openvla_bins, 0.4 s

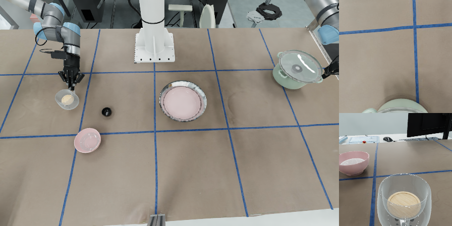R -533 -135 852, -9 99 12, -100 -9 0, 11. L 764 -168 736, 6 36 93, -100 2 5, 87. Camera 807, 3 -41 -91

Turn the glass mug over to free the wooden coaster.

128 127 127 131 126 128 0 128 128 128 128 128 128 253
